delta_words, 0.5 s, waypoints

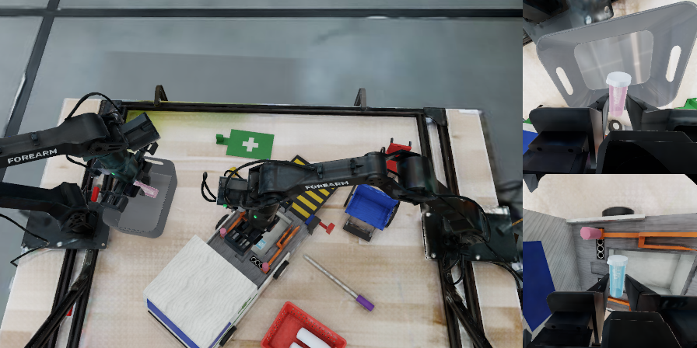R -23 940 277, -18 96 -22, 61 28 74, 22. L -287 903 386, 16 98 -7, 34 1 94, 22. Camera 1013, -1 91 42, 100 1 0

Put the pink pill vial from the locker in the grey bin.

R down 26 close 22 L down 40 tipaway 0 close 22
